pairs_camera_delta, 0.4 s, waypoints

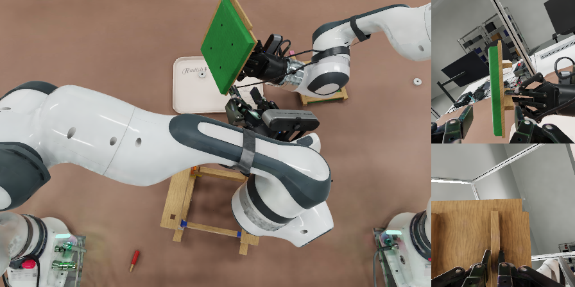R 20 -231 883, -92 -17 -36, -39 58 71, 10. L 65 -117 764, -32 -81 49, 85 -1 53, 53. Camera 1034, -2 -35 -94

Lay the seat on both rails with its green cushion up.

R: position x=+0 y=+0 z=+0 rotation rx=+0.4 ry=-0.1 rz=-0.4 grip=-10 | L: position x=+2 y=-9 z=-4 rotation rx=+1.7 ry=+1.0 rz=-1.5 grip=+1
